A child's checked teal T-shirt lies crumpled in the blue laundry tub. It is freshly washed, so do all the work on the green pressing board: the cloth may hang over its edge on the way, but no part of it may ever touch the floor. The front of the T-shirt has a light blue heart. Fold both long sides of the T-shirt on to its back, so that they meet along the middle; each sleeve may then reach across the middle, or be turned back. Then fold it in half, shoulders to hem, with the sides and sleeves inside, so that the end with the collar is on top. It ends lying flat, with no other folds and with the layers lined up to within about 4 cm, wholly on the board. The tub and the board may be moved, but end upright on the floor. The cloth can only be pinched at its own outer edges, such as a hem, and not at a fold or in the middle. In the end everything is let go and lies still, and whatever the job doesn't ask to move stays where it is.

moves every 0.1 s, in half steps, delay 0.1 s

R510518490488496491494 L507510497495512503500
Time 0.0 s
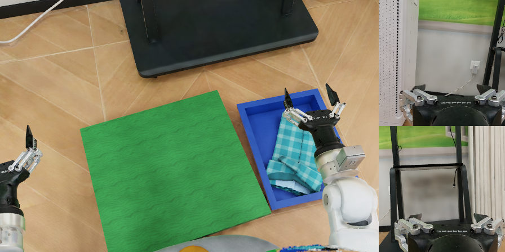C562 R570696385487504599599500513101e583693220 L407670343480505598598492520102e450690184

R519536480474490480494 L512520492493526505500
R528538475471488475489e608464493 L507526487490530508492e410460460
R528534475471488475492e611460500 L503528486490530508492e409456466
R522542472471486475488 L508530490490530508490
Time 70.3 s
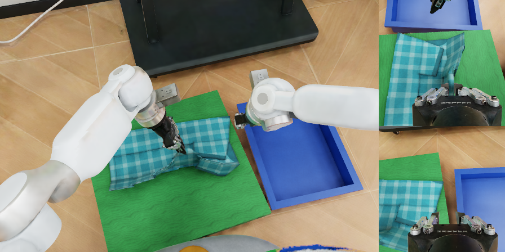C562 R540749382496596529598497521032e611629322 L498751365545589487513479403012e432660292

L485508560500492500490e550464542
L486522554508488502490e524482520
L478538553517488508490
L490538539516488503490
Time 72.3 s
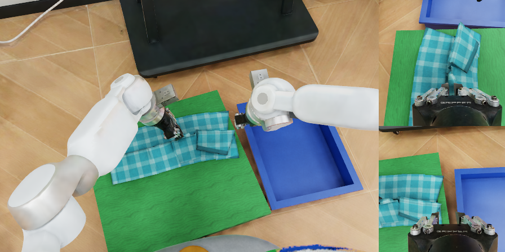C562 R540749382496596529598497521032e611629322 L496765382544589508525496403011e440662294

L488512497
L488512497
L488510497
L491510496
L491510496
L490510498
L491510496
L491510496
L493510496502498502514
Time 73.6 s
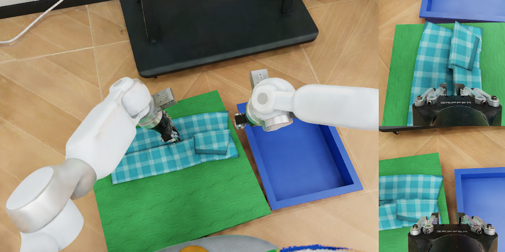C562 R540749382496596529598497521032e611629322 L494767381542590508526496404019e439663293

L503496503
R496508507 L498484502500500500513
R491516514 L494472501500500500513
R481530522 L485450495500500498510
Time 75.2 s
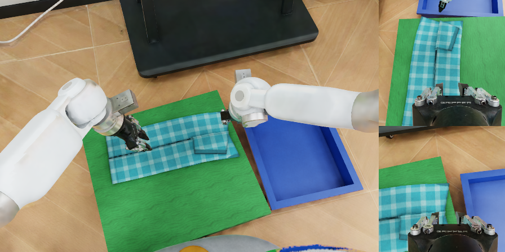C562 R532761392499596529599497512032e596638327 L471744363543590508526496404031e404657275

R497508505 L468482470
R496508507500504500500 L472482469
R496510509500506500500 L463476461
R492512508500506500500 L444474455e451470450
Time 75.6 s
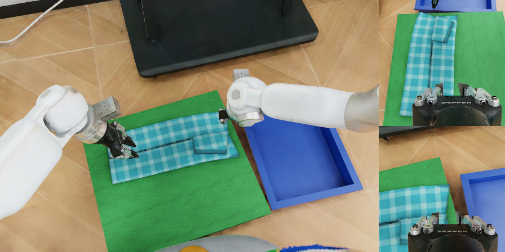C562 R531763393500596529600497509032e594640327 L462740355543590508526496404031e396654267

R497508505 L470482471e468478470
R499510506 L467484472503502497500
R499512506502504500500 L461480463504504493500
R497516505 L442480457501502494500
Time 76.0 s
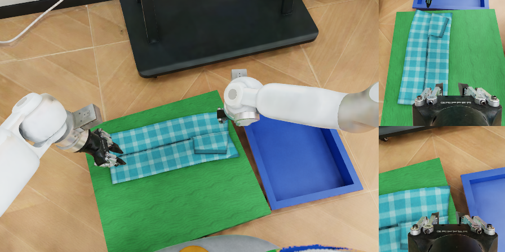C562 R531765394501596530600497507032e591642328 L454736349545589509525497403031e389650259

R499518506 L448478456502502492500
R500518508 L448476456505502489500
R501516506 L446480456502502490500
R501518504 L446480456502502490500
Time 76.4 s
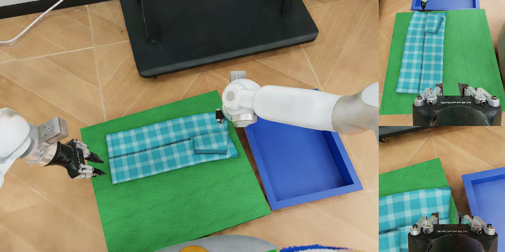C562 R530768396501595530600497506032e589644328 L444731340551585509523496403031e383645247

R503520505 L448478458503504488500
R503520503 L446482457502502490500
R503518505 L445482459502502490500
R501518504 L446480456502502490500
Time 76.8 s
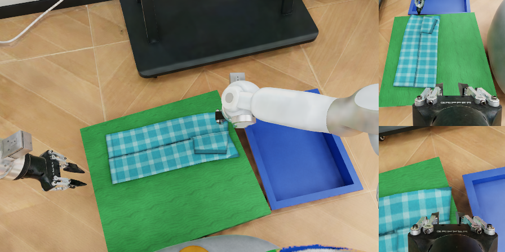C562 R530771397501595530600498506032e587646327 L434727331559581509519497402031e379640237

R503518505 L447482462502500490500
R502512500 L464490476
R502510500 L472494479501500496500
R502508502 L478490479503502495500
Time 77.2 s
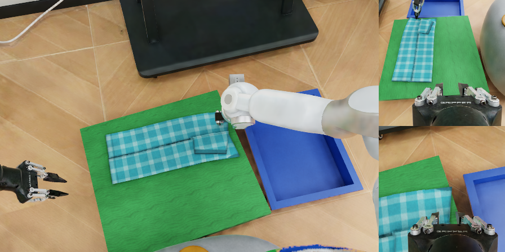C562 R530773397501595530600497506032e585647327 L427724325563577510518497402031e377637230

R502510502 L470492479
R502508502 L477494485500500498500
R502508500 L482494488501500496500
R502506500 L484496490
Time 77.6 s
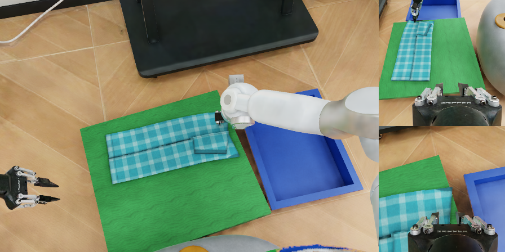C562 R530775398501595530600498506032e584648327 L423722322565575510518498402031e376635227

R502506500 L484498488
R500504500 L488496491500500498500
R500504500 L488496489
R502504500 L488496491500500498500
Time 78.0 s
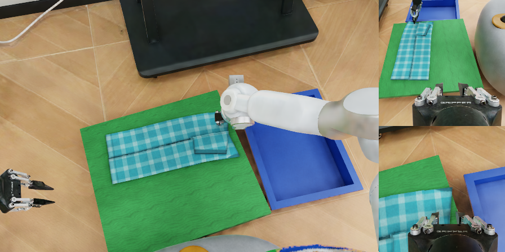C562 R530775398501595530600497506032e584648327 L421721320566575510517498402031e376634225

R502504500 L493498496
L496500499
hold
hold
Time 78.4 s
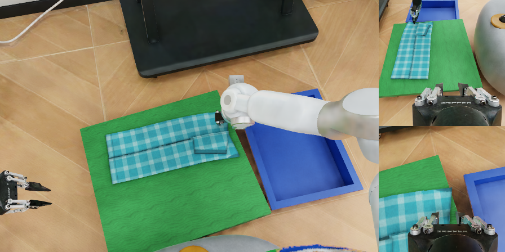C562 R530776398501595530600497506032e584648327 L420721319566574510517498402031e376633224

hold
R500502498498500500468
R500500498500500500468
R500500500500500500478
R500500500500500500489
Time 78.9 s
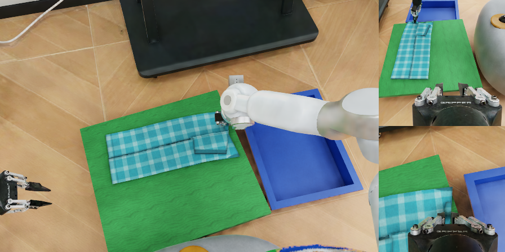C562 R530776398501596530600497506012e584648327 L420721319566574510517498402031e376633224

R502500500500500500489
R500500500500500500489
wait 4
R482460498510492500490
R464420494522486503490
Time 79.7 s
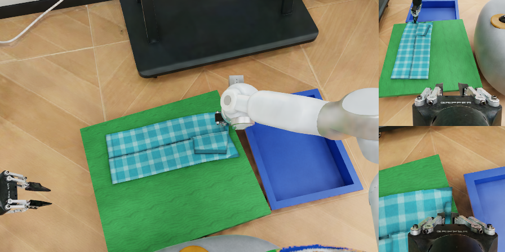C562 R530774398501595532600496507012e586646327 L420721319566574510517498402031e376633224

R445398490523482505490
R438400484520482504490
R430406483514486503490e522478501
R428410482507488504490e510484502
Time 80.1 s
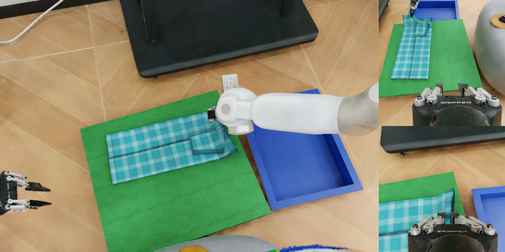C562 R520755396496589545598496517012e592640328 L420721319566574510517498402031e376633224

R418416482503490505490
R419418486503492503490
R417434486503494505490
R421450487501496504490e472504508
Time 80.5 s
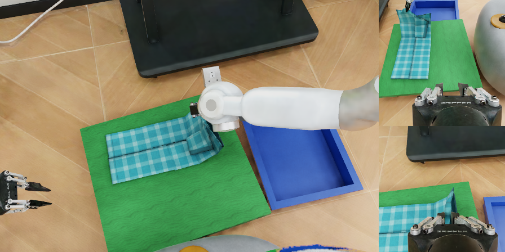C562 R505741393491588547597498523012e590637329 L420721319566574510517498402031e376633224

R431460487e470512506
R427466486501498504490
R428472484
R432476485499498504490
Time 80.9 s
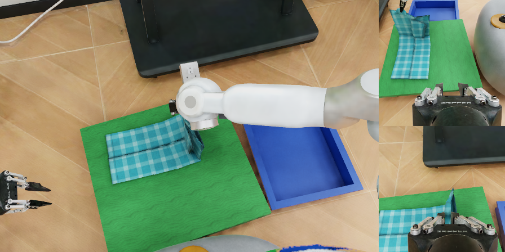C562 R492735390490588547597499524012e583638331 L420721319566574510517498402031e376633224

R429484489
R428490490501500504490
R425496486e449526499
R430510485499500504490e448534493
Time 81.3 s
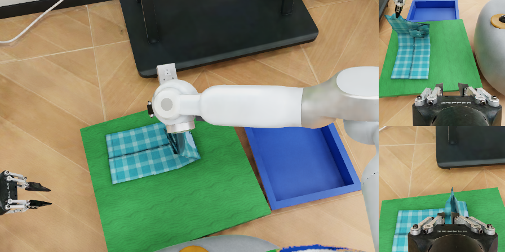C562 R478733387487587547597501525012e573640332 L420721319566574510517498402031e376633224

R430520485497500505490
R436522486
R439528489499502504490
R439540489
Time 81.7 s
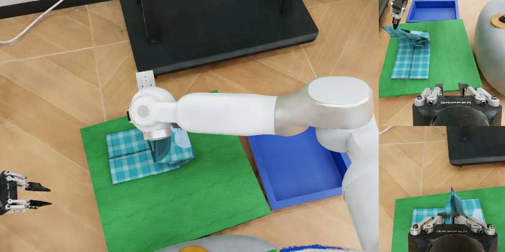C562 R465737384485588546597504524012e563646330 L420721319566574510517498402031e376633224

R447546488497500503490
R457552491499498506490e464544476
R464560494500498508490e475550472
R474556488498500508490
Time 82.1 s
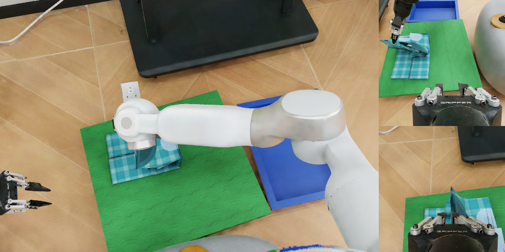C562 R455747382480587545596508526012e555652327 L420721319566574510517498402031e376633224

R475548492498498510504
R474548496499494514500
R477542495497494516514
R477530491495496515510
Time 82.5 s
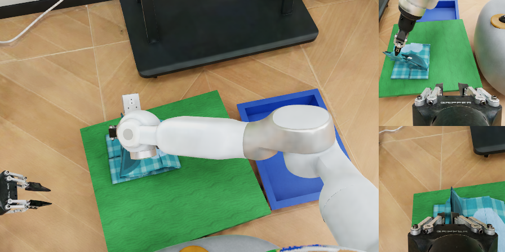C562 R449756380470585543594518529014e553659323 L420721319566574510517498402031e376633224

R464520494495494521512e506530483
R455522492496492526505e505536477
R454528488495494532500
R454526488497494532500
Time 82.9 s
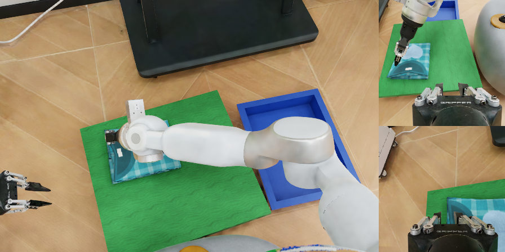C562 R439759379452579539587536534025e554664320 L420721319566574510517498402031e376633224

R473520492498496520500
R477506495497498514500
R468492497499498516500
R474494496499498514500
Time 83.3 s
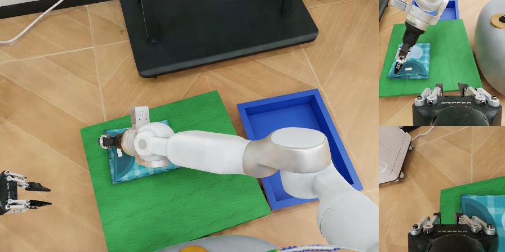C562 R433761377440572536580548536025e553667318 L420721319566574510517498402031e376633224

R484476497500502502500
R486452499497504493500
R480452500
R487474503e502500500
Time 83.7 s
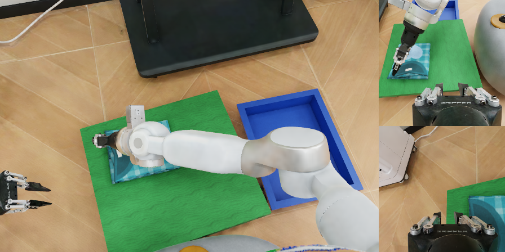C562 R430755376441572536581548534025e552667318 L420721319566574510517498402031e376633224

Re503508495
hold
hold
hold
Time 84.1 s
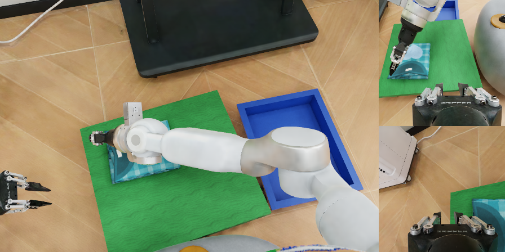C562 R430755376441572536581548534025e554666318 L420721319566574510517498402031e376633224

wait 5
R518458504
R535416508
R549392519
R552394515
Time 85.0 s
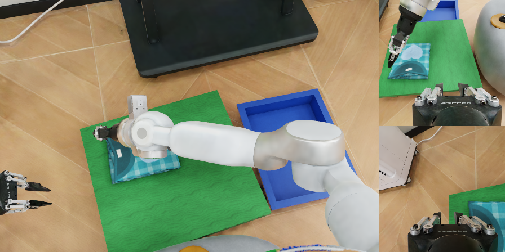C562 R437743378442573536581548534025e563663321 L420721319566574510517498402031e376633224

R570414517e590480507
R580424519e595484498
R591432522
R592434518
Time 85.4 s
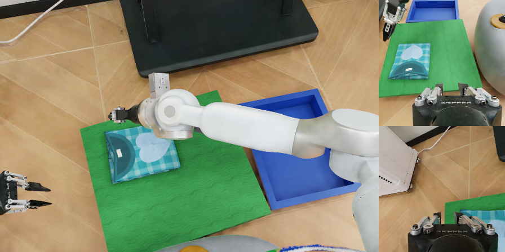C562 R453729381442573535581548534025e580658322 L420721319566574510517498402031e376633224

R591432522
R591432524
R554458516e550488486
R517482508e516504491
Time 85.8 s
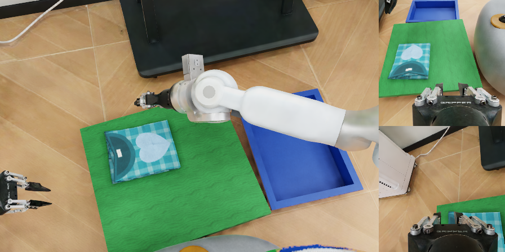C562 R470717386442573536581548534025e594653321 L420721319566574510517498402031e376633224

R495498493
R497500495
hold
hold
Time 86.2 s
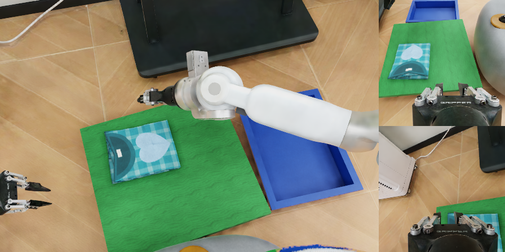C562 R469717385441573536581548534025e596653320 L420721319566574510517498402031e376633224

hold
hold
hold
hold
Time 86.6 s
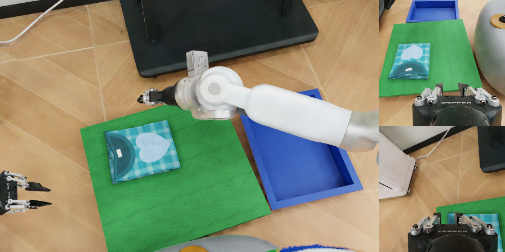C562 R469717385441573536581548534025e596653320 L420721319566574510517498402031e376633224

hold
hold
hold
hold
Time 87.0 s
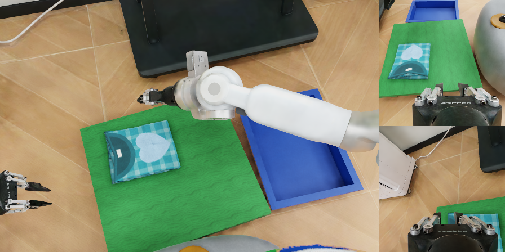C562 R469717385441573536581548534025e596653320 L420721319566574510517498402031e376633224

hold
hold
hold
hold
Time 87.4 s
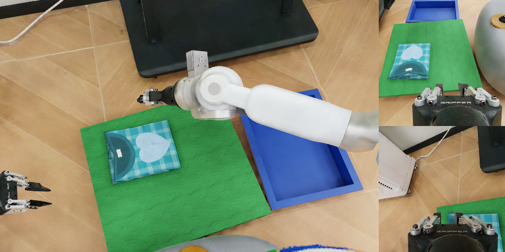C562 R469717385441573536581548534025e596653320 L420721319566574510517498402031e376633224

done
